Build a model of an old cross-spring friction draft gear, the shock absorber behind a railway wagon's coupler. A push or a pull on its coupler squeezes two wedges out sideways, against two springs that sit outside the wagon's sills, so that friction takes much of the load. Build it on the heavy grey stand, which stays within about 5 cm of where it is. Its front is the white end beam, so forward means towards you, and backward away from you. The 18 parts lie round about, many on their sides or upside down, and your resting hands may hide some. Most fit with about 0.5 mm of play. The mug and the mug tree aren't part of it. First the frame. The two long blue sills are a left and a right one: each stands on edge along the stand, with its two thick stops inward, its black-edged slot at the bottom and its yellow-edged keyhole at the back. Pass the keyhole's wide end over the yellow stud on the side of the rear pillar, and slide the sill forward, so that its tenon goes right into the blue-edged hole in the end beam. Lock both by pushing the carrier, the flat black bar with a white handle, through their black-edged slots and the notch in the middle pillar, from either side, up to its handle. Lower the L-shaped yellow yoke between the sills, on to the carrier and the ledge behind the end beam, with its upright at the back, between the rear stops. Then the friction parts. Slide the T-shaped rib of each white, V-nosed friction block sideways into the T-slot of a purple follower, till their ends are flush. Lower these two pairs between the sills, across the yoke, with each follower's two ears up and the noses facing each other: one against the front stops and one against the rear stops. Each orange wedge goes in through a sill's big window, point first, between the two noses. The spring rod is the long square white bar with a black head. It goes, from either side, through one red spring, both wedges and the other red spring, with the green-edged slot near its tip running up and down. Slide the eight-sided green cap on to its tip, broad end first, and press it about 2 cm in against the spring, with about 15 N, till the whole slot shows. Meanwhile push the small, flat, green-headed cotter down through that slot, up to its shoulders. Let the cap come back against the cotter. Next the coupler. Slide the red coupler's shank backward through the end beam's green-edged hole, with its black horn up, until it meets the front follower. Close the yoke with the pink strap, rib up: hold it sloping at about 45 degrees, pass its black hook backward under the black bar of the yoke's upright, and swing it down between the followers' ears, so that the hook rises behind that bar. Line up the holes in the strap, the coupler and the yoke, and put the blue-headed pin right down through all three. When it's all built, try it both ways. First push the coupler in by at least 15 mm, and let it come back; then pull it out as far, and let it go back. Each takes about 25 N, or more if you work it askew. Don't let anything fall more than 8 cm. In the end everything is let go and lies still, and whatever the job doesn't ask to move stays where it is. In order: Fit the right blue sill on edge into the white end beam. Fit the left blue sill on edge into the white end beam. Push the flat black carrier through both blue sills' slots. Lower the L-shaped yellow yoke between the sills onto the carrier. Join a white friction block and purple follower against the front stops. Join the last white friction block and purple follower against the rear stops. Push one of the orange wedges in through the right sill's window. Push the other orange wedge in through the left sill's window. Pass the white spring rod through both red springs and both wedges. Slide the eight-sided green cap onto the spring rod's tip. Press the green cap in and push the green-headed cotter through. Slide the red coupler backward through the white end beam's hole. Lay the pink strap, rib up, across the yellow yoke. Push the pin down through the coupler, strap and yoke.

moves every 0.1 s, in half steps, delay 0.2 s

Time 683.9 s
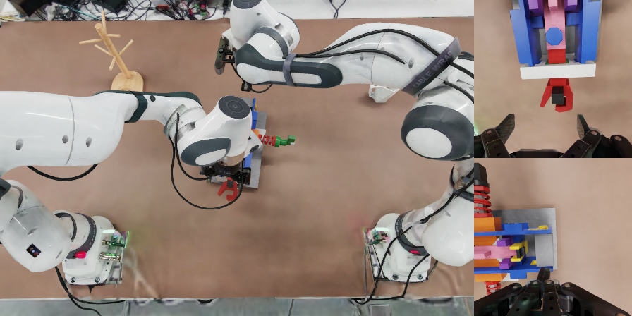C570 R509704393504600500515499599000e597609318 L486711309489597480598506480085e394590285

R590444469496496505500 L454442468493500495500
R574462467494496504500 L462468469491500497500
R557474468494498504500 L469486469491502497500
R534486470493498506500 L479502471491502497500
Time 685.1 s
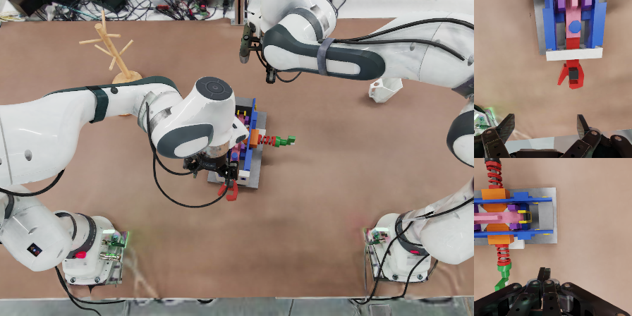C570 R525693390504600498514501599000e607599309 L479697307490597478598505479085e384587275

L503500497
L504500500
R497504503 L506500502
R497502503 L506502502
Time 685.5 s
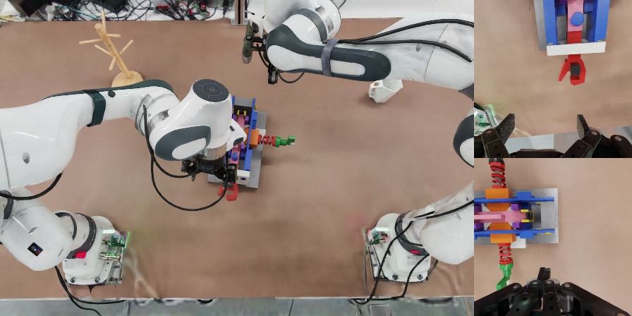C570 R526692389502600499513501599000e608598308 L478698305490597476598505479085e383587274

R497502503 L504502501
R497502503
R497502503
R497502503
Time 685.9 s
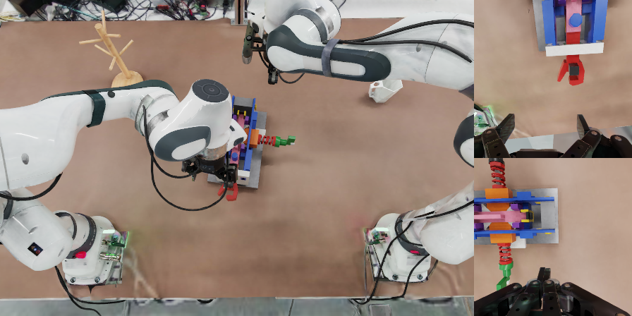C570 R526692389502600499513501599000e609598308 L478698305491597477598504479085e383587273

R497502503
R497502503
R497502503
R497502503
R497502503
R497502503
R497500503
R497498503
R497498503
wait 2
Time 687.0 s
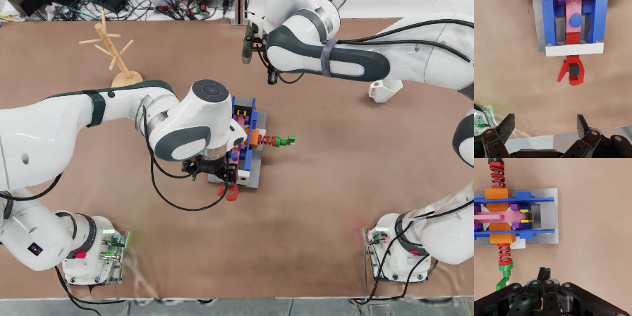C570 R526693389502600498513501599000e608598308 L478698305491597477598504479085e383587273

hold
hold
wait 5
R501500498500500500540
R501500498500500500540
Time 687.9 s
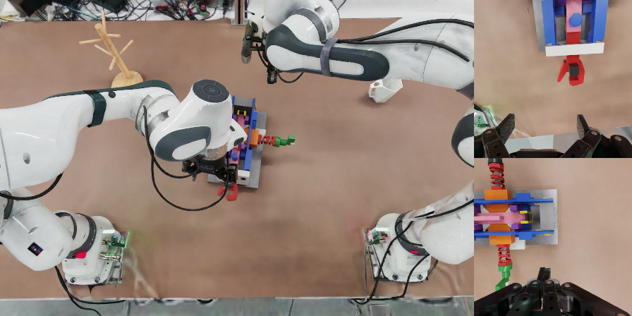C570 R525693390502600499513501599000e608598308 L478698305491597477598504479085e384587274

R501500498500500500540
R501500498500500500540
R501500498500500500540
R501500498500500500540
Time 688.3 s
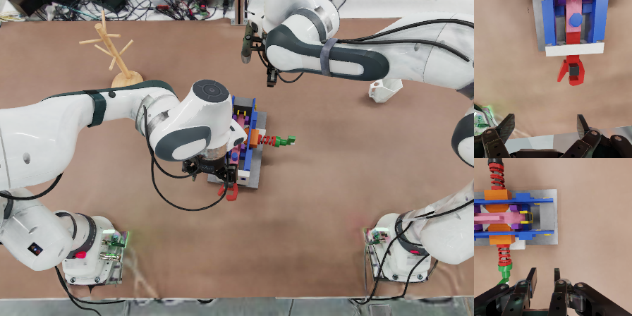C570 R525693390502600499513501599031e608598308 L478698305491597477598504479085e384587274

R501500498500500500536
R501500498500500500524
R501500498500500500512
hold
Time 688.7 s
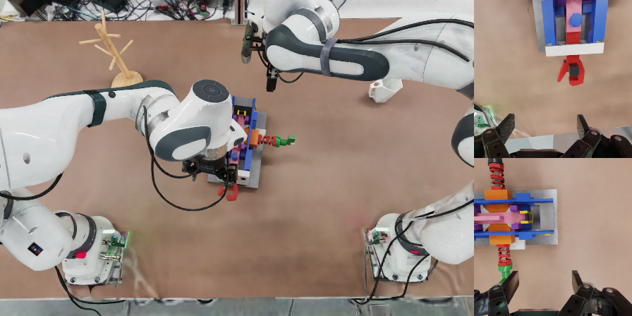C570 R525693390502600499513501599078e608598308 L478698305491597477598504479085e384587274

hold
hold
hold
hold
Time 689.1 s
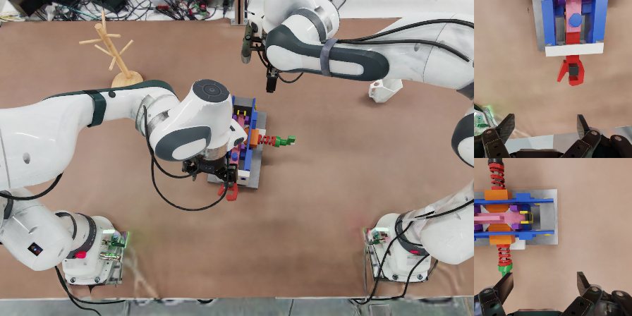C570 R525693390502600499513501599084e608598308 L478698305491597477598504479085e384587274

hold
hold
hold
hold
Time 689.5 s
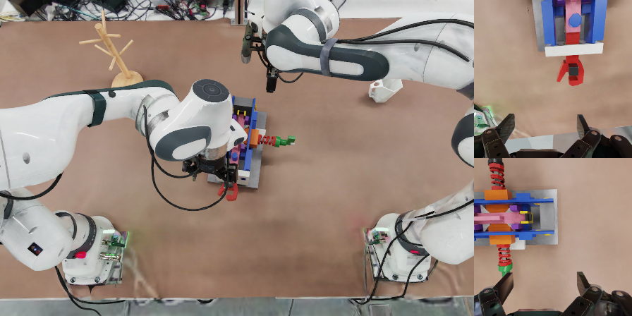C570 R525693390502600499513501599084e608598308 L478698305491597477598504479085e384587274

hold
hold
hold
hold
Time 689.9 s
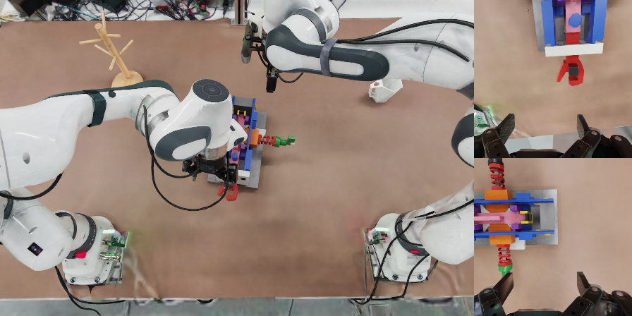C570 R525693390502600499513501599084e608598308 L478698305491597477598504479085e384587274

done
